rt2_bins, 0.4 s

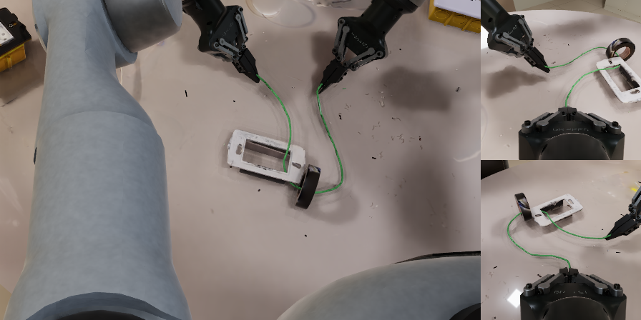R 512 -105 26, -45 51 -74, 75 66 0, 2. L 530 2 29, -38 -62 -69, -84 54 -1, 2. Camera -17 204 868, 42 -17 -89, -8 -98 15

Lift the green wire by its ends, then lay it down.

0 128 128 127 127 127 129 131 128 128 129 128 129 129 131
